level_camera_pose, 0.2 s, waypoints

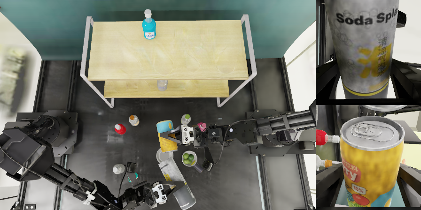R 18 688 79, -99 13 -4, -13 -99 -4, 54. L 57 679 -72, 93 12 34, 9 -99 10, 50. Camera 894, -2 96 27, 100 2 0
R505672270401513496487401496054 L514670232593512534509401510050

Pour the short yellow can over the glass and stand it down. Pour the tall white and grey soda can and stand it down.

R517674263401511505490404528014 L511678225593513536521404481006
